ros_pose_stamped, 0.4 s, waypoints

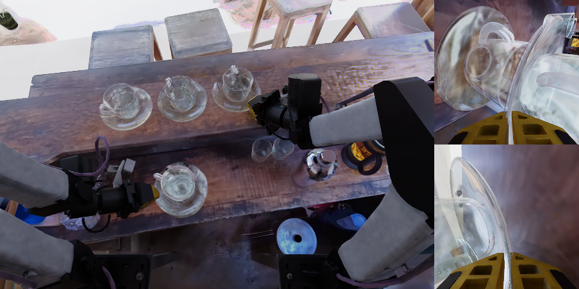R 415 -102 160, 61 52 -59, -46 -37 -81, 4. L 178 157 104, 23 -78 -59, 26 -53 81, 2. Camera 57 -1 708, 40 -1 -92, 0 -100 1
right_pose: {position: {x: 0.4150, y: -0.1024, z: 0.1599}, orientation: {x: -0.807, y: 0.380, z: -0.186, w: 0.411}}
right_gripper: {position: 0.0040}
left_pose: {position: {x: 0.1781, y: 0.1567, z: 0.1038}, orientation: {x: 0.874, y: 0.173, z: 0.044, w: 0.453}}
left_gripper: {position: 0.0022}

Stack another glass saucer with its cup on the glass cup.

right_pose: {position: {x: 0.4148, y: -0.1025, z: 0.1869}, orientation: {x: -0.806, y: 0.380, z: -0.190, w: 0.413}}
right_gripper: {position: 0.0000}
left_pose: {position: {x: 0.1808, y: 0.1598, z: 0.0968}, orientation: {x: 0.876, y: 0.168, z: 0.051, w: 0.449}}
left_gripper: {position: 0.0005}
